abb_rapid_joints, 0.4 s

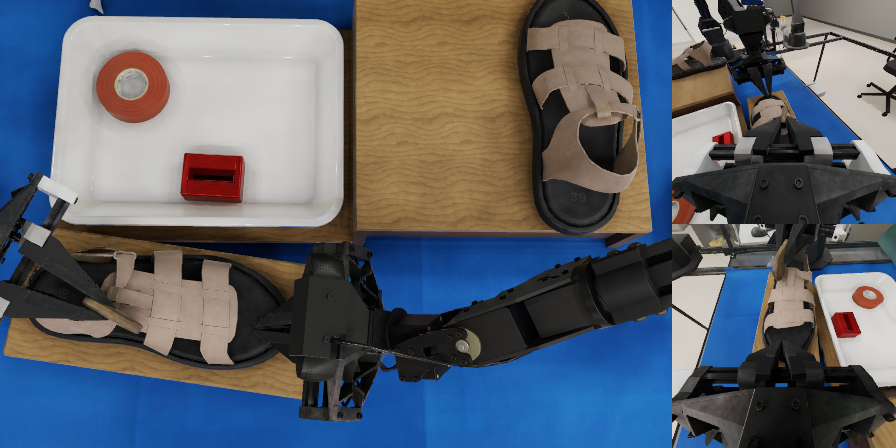R joints 18 20 22 -102 18 117, -115 62 94, 5 81 -58, 100 -6 0, 0. L joints -13 -37 77 34 -21 -27, -103 201 157, -39 -84 -38, -91 42 0, 3. Camera -162 12 777, 21 -2 -98, 1 -100 2
T_ROB_R: MoveAbsJ [18.4,20.1,21.8,-101.9,17.5,116.6], vmax, fine, tool0;
T_ROB_R: g_MoveTo 0.0;
T_ROB_L: MoveAbsJ [-13.3,-37.4,77.1,34.1,-21.1,-27.4], vmax, fine, tool0;
T_ROB_L: g_MoveTo 3.4;

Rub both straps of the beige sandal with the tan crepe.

T_ROB_R: MoveAbsJ [18.6,20.5,22.0,-99.6,17.1,114.6], vmax, fine, tool0;
T_ROB_L: MoveAbsJ [-11.6,-23.5,71.3,25.5,-28.4,-18.1], vmax, fine, tool0;
T_ROB_L: g_MoveTo 0.0;
